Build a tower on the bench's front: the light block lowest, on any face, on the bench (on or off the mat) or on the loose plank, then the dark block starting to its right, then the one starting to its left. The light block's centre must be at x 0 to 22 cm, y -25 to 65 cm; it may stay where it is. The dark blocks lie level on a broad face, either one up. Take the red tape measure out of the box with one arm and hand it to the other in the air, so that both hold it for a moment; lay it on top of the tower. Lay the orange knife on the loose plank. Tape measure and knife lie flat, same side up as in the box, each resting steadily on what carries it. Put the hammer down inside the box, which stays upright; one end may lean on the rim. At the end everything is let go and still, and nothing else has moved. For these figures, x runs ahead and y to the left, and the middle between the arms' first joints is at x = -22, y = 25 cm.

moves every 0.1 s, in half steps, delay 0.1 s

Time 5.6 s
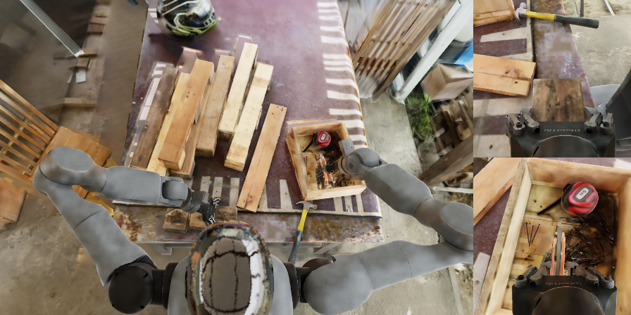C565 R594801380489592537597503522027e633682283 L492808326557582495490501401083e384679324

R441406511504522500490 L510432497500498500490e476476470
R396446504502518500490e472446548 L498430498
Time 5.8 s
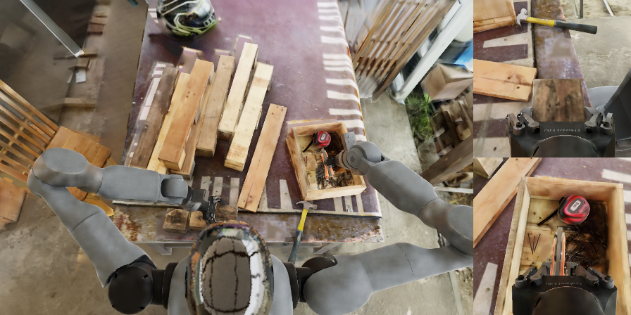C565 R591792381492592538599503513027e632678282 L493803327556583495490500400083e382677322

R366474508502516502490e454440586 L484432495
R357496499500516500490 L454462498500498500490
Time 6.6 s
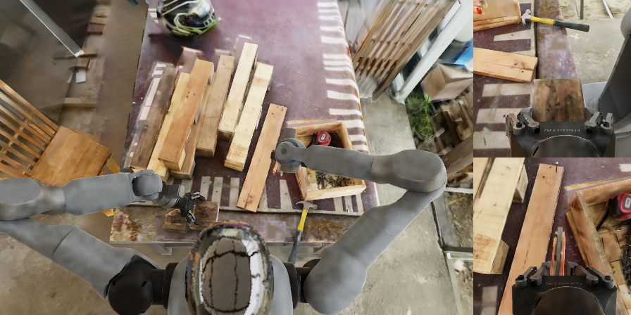C565 R540789383506591540598502480028e607671320 L473793326557582495492500400083e364674298

R414596503500522502490e436616575 L470500504500498500490
R452592500498518500490e469628545 L484500503
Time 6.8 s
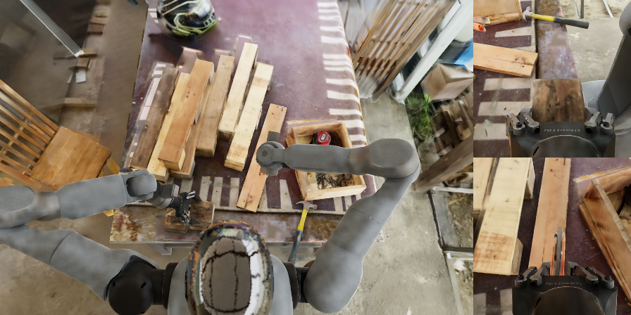C565 R530796384509591540596503472028e599678330 L469793327557582496492500400083e362675294

R465578493496514504490 L494500502
R482536503500508502490
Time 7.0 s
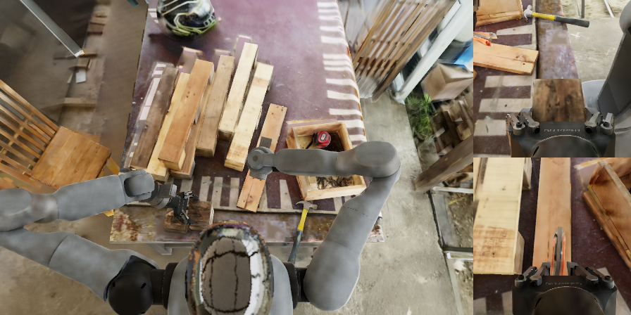C565 R526806383512592538594502466028e595689334 L468793327557582496493500400083e362675293

R490510503e500524502
R494496504e508514495
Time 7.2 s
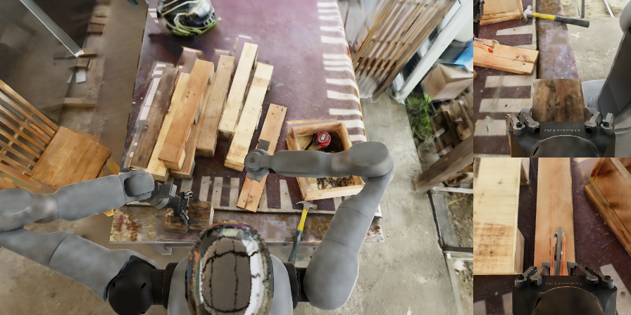C565 R525809383513592538593502464028e594693335 L468793327557582496493500400083e361675292

R496498502
R496498504
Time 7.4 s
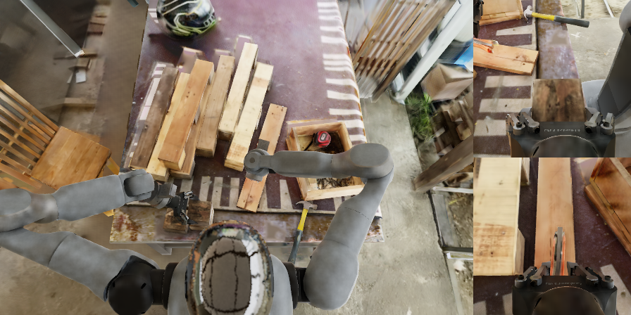C565 R525809383513592538593502464028e595694335 L468793327557582496493500400083e361675292

R496498504
R496498502
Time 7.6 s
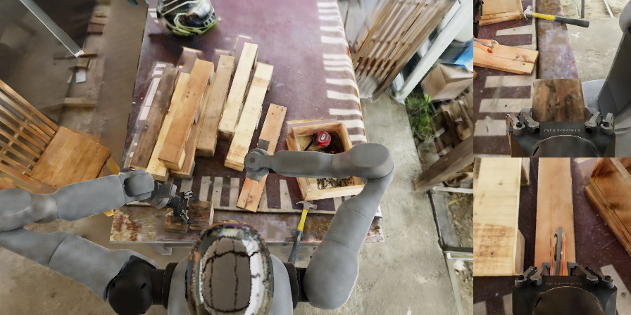C565 R525809383513592538593502464028e595694335 L468793327557582496493500400083e361675292

R496498502
hold
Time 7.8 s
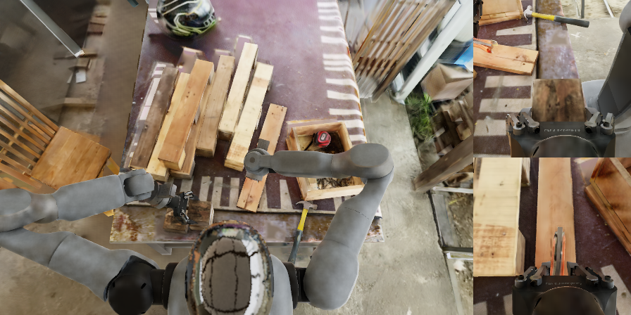C565 R524809384512592538593502464028e595694335 L468793327557582496493500400083e361675292

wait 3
R498518502502498500490 L500512500
R498536504 L500524500502502502490
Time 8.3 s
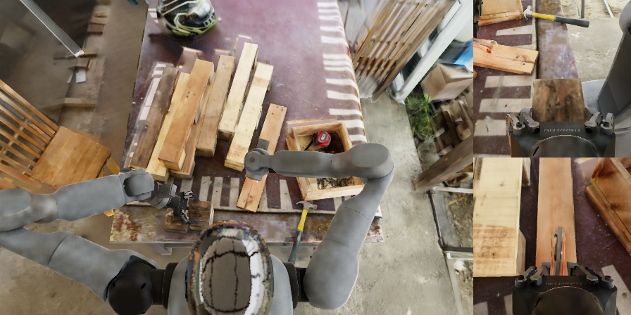C565 R524809384512591539593503464028e594695335 L468793327557582496493500400083e362675293

R504540498e506548496 L500526500
R504532500e511550491 L502520500
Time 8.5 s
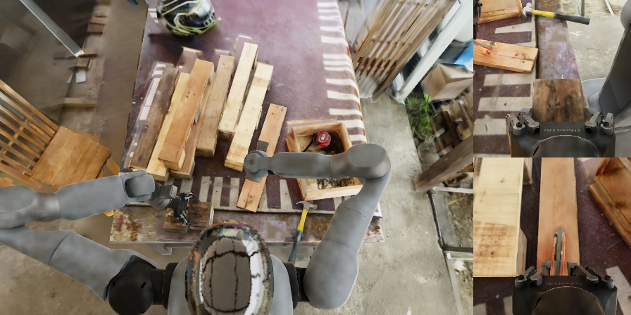C565 R524812385512591540594503465028e594698335 L468796327556583496492500400083e362676294

R502518496498502502519 L500512502502500500519
R502506498498500500519 L500504502500500500519
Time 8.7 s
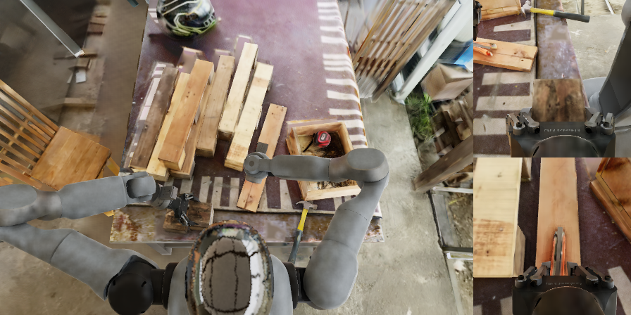C565 R524815385511591539594503465029e595702334 L468797327556583496492501400083e363676296

R502502498500500500515 L502502500500500500515
L500502500500500500505
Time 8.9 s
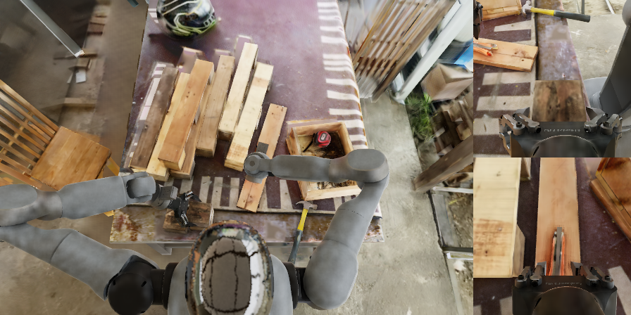C565 R524815385511591539594503465043e595703334 L468797327556583496492501400097e363676296

hold
hold
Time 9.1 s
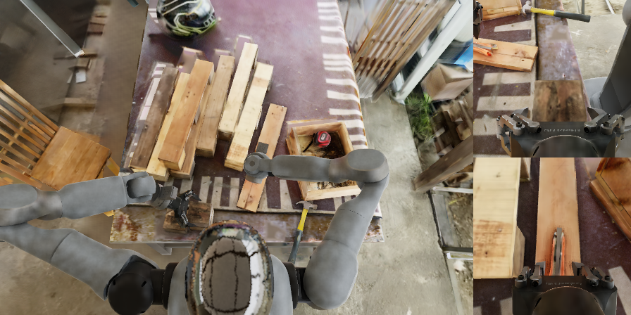C565 R524815385511591539593504465045e595703334 L468797327556582496492501400100e363676296

hold
R502470498500500500506 L490498501
R502436500500500500506 L478496502
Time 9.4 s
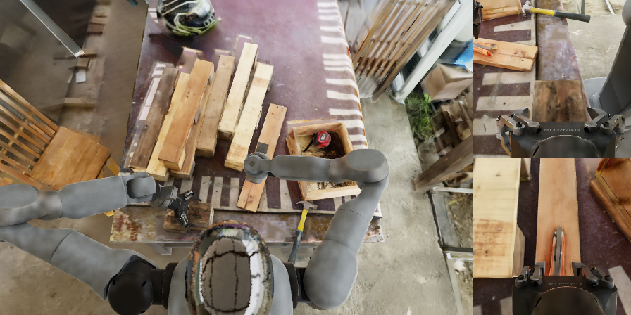C565 R524815384511591539593503465046e595702334 L467797327556582496492501400100e363676295

R503392508500498500511 L466494505
R507370510502498500509e534464477 L460492507
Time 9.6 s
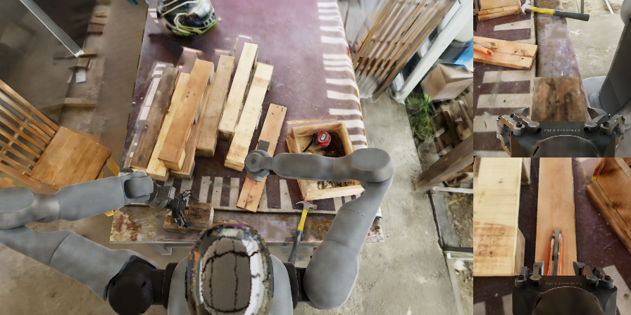C565 R525808383512592538594503465051e597699333 L465797327556583496492501400100e361677293

R544386529504500502515e559478457 L450492508
R579418538502500502511 L444494506
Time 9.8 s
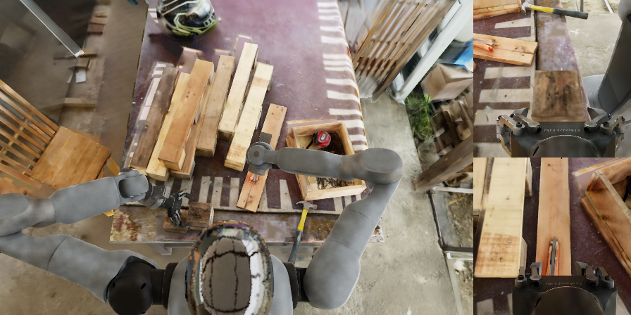C565 R527795385511592539594503466059e602695330 L460796327556583496492501400100e359678288

R618462547500502500514 L438500503501500508500
R624490553502500500509 L438504501503500514500
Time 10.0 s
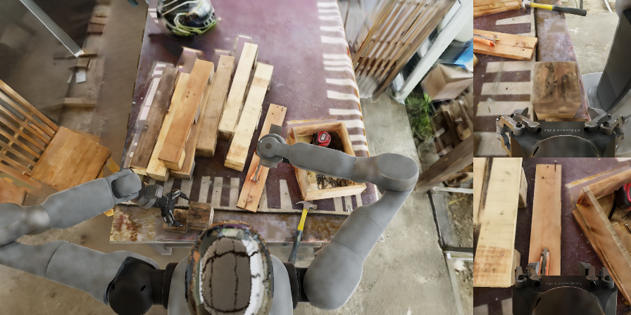C565 R535789389511592539594503467068e609693324 L454796328555583496491501400100e357679282

R637508554502504500512e561520435 L444506496503500516500e484528449
R634510552500504500508e552526440 L451510488501502518500
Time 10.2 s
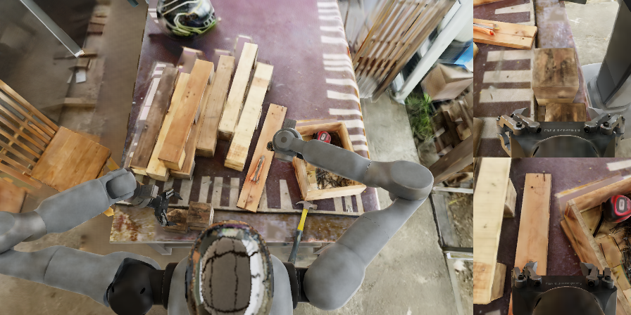C565 R548788394510591539595503468075e615693318 L447797328550586497491502400100e356681277

R632512552500504500512 L461508487501502516500
R633510554500502500508 L467508489501502512500e492526469
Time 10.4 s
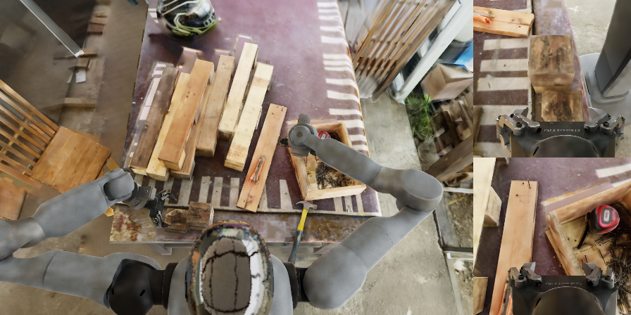C565 R561790399510591539595503468081e620695312 L442798327544590497490502400100e354684273

R632510552500502500512 L475506490501502508500
R636510550500504500508 L482504495500500506500
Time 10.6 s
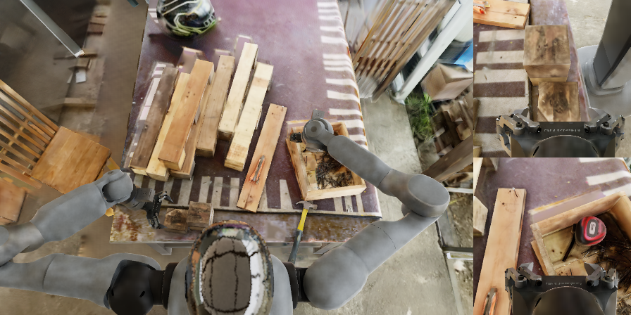C565 R573791404509591539595504469088e623696308 L438799326540591497489502401100e354686270

R609508538500504498509e511510483 L492502497
R585506530500504498505e505508492 L500500496
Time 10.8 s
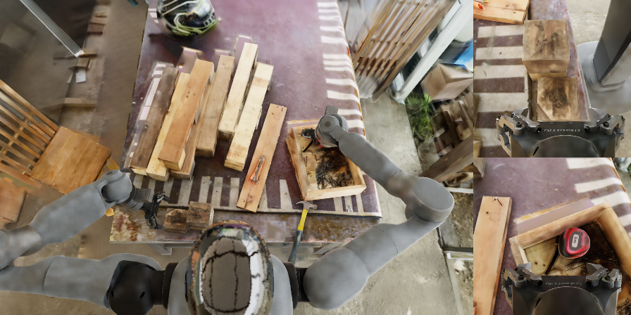C565 R586792409510592539595503469094e624696306 L436800326539592498490502401100e353688269

R537504517
R519500507
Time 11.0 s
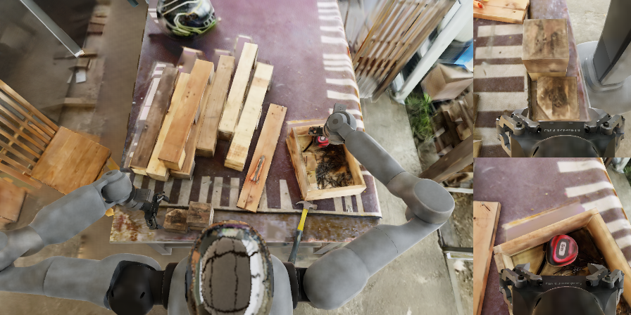C565 R592792411510592539595503468097e625697305 L436800326538592498490502401100e353688268

hold
hold
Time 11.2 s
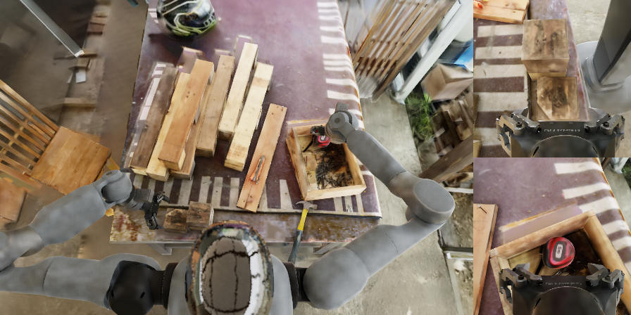C565 R593792412510591539595503468098e624697305 L436800326538592497490502401100e353688269

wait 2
R505524512 L506514498
R508546521500502500500 L512528497
R510566523 L514542497
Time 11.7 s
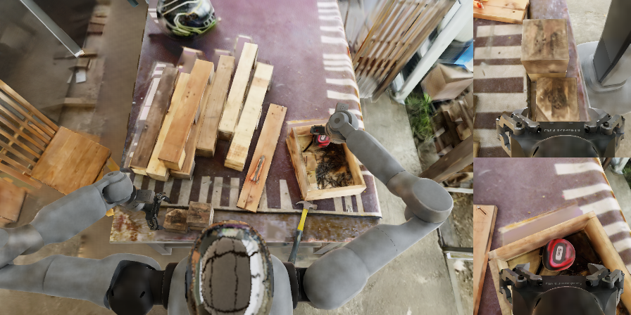C565 R594795413510591539595504468098e624698306 L437802325539592498490502401100e354686271

R510572527 L516550499
R510560521 L512544497
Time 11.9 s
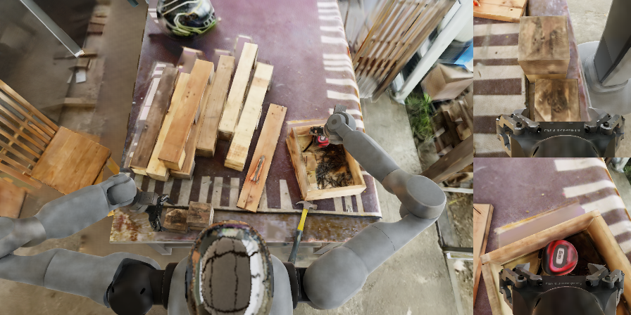C565 R594801416510591539594504467098e622700309 L439806325539592498490502401100e355683277

R507544515 L510534499
R507534515e484498523 L508530503
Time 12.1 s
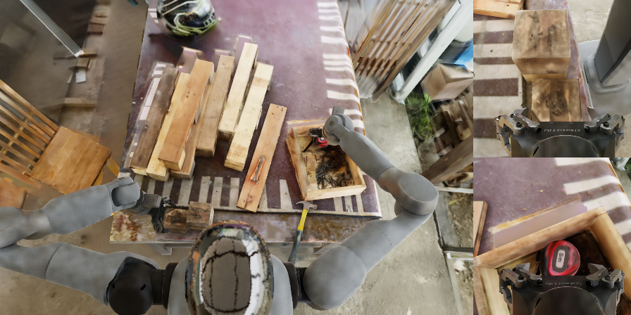C565 R595807418510592539594503467098e620702311 L441810324539592497490501401100e357681283

R505534514e482494523 L508530503
R507516510500502498460 L504520502500498502468
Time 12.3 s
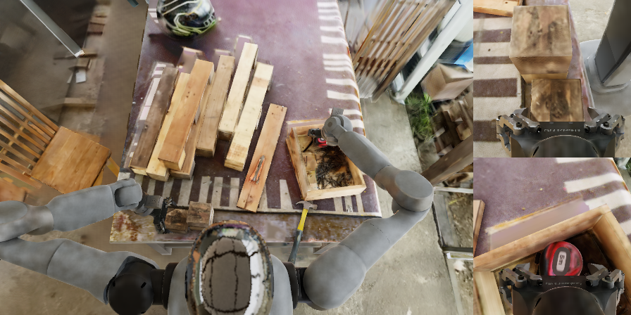C565 R595811419510592539594504467098e618702313 L442813324538592497490501401100e358681287

R502500506502502498460 L502506502500498502468
R498496504502500500464 L500500504500500500477
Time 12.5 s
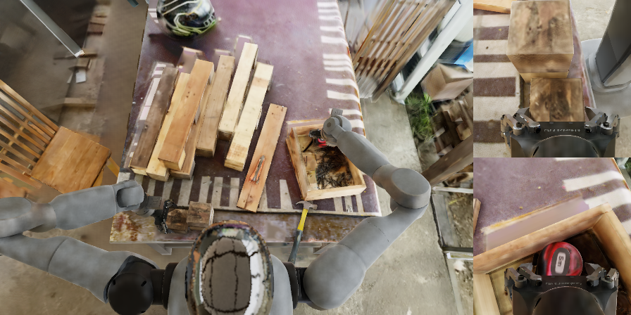C565 R596813420511592539594503466078e617702315 L442815324538593497490501400088e359681289

R496496502500500500483 L502500502500500498485
R498496502500500500484 L502500502500500500484
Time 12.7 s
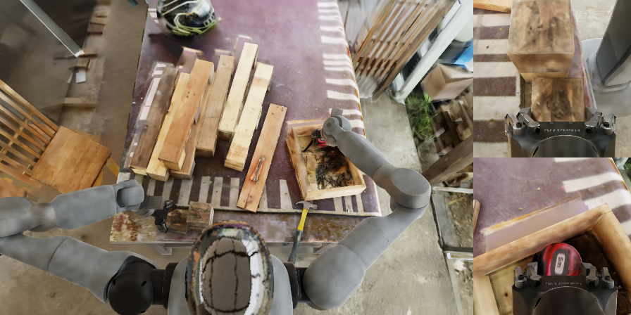C565 R596813420511591539594503466068e617702315 L442815324538593497490501400084e359681289

R498496502500500500484 L502500502500500500484
R498496502500500500484
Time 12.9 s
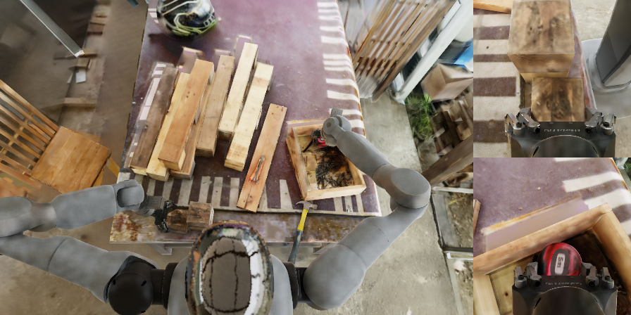C565 R596813420511591539594503466068e617702315 L442815324538593497490501400084e359681289

R498484498 L496476500
R499470492 L490452501
